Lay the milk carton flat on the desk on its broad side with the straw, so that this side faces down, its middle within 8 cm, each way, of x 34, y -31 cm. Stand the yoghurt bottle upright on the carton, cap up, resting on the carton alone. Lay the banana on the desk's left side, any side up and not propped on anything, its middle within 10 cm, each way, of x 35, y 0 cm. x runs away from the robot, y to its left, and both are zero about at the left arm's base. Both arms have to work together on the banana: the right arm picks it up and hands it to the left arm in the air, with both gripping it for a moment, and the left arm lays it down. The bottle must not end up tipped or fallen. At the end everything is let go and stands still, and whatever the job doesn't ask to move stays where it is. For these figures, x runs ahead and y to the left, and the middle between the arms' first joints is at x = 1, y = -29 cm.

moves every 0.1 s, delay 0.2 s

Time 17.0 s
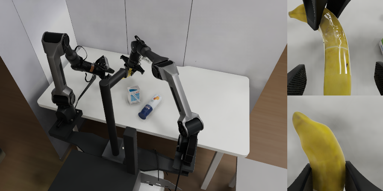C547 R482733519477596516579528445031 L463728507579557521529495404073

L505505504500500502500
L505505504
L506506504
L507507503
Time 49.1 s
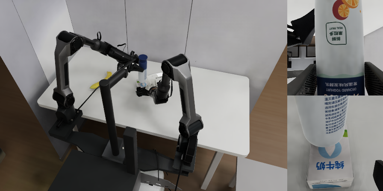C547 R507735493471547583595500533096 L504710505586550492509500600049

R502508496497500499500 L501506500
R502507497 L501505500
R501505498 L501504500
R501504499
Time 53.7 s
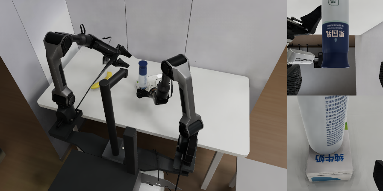C547 R508737491472550582595500533096 L484701508586551492509500600083

hold
hold
hold
hold
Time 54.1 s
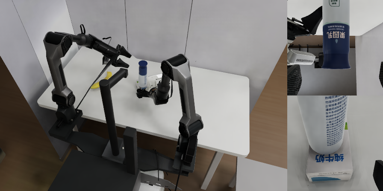C547 R508737491472550582595500533096 L484701507586551492510500600083

hold
hold
hold
hold
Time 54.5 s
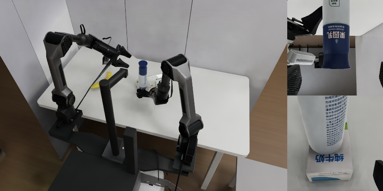C547 R508737491472550582595500533096 L484701507586551492510500600083

hold
hold
hold
hold
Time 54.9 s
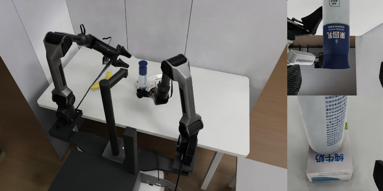C547 R508737491472550582595500533096 L484701507586551492510500600083

done
